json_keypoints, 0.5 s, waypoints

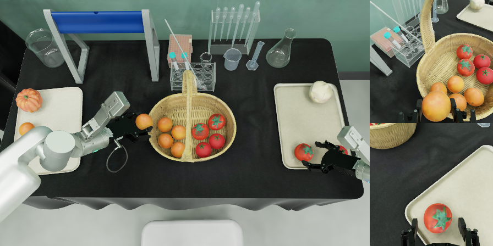R 362 -369 57, 44 55 -71, 78 -62 1, 69. L 424 142 138, 52 -60 -62, -76 -65 -1, 49. Camera 153 -1 857, 35 3 -93, 3 -100 -2
{"right": {"points": [308.9, -434.7, 142.4, 327.3, -341.1, 57.0, 397.1, -396.9, 57.6]}, "left": {"points": [362.1, 213.8, 212.2, 397.9, 120.1, 138.0, 450.0, 164.7, 138.4]}}

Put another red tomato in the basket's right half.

{"right": {"points": [317.3, -423.3, 114.5, 356.4, -345.8, 29.8, 384.5, -368.5, 29.6]}, "left": {"points": [367.3, 104.0, 170.2, 449.7, 51.7, 99.0, 461.3, 75.9, 99.7]}}
